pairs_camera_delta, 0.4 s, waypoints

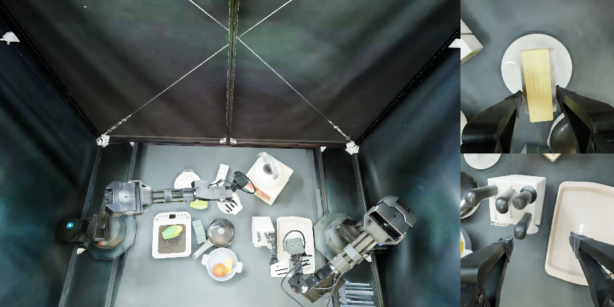R 184 349 1025, -18 -25 95, 98 -11 16, 63. L -17 204 1196, 10 29 95, 71 65 -27, 36. Camera 1225, 2 -43 -90

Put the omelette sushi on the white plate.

R: position x=+0 y=+0 z=+0 rotation rx=-0.1 ry=+0.1 rz=+0.0 | L: position x=+2 y=-4 z=-4 rotation rx=+0.2 ry=+0.7 rz=-0.8 grip=-36
